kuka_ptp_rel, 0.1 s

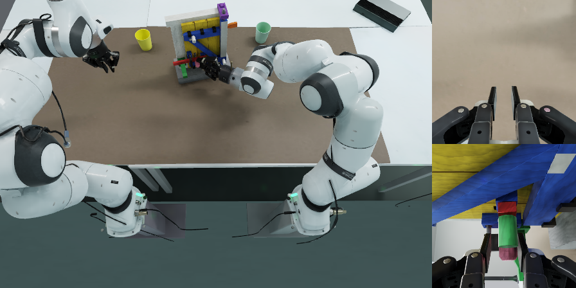R joints 18 23 13 -122 142 123 -74, 566 73 138, 47 88 0, 0 -1 -100, 32. L joints -14 -25 10 -134 5 116 -7, 451 424 235, 9 1 -100, 8 -100 0, 22. Camera -226 3 1034, 40 0 -92, -1 -100 0

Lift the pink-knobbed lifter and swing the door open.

R: GRIP(32.2)
L: GRIP(22.1)
